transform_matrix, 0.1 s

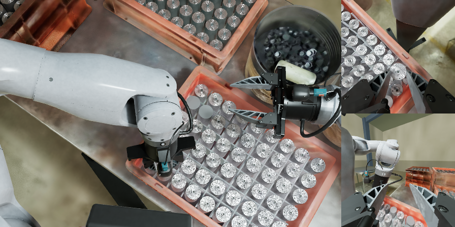R 326 -130 303, 0 100 -2, 100 0 0, 48. L 205 0 140, -29 -8 -95, -29 96 0, 32. Camera 69 -32 999, 29 3 -96, 11 -99 0
right matrix: -0.002 1.000 0.002 0.326 0.017 -0.002 1.000 -0.130 1.000 0.002 -0.017 0.303; gripper: 0.048
left matrix: -0.912 -0.287 -0.292 0.205 -0.275 0.958 -0.084 0.000 0.304 0.003 -0.953 0.140; gripper: 0.032

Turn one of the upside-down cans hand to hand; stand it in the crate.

right matrix: -0.002 1.000 0.002 0.325 0.017 -0.002 1.000 -0.130 1.000 0.002 -0.017 0.303
left matrix: -0.911 -0.288 -0.293 0.205 -0.276 0.957 -0.084 0.000 0.305 0.004 -0.952 0.130; gripper: 0.020
